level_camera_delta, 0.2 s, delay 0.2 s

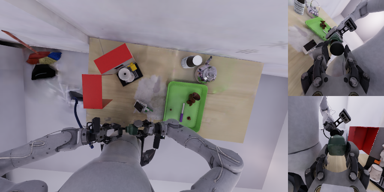R -49 646 -301, -92 -37 13, 16 -5 99, 51. L -123 615 -300, 98 15 9, 17 -64 -75, 40. Camera 912, 1 98 -18, 100 -1 0

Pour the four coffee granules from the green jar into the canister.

R563574519489524480459 L500500500500500500460
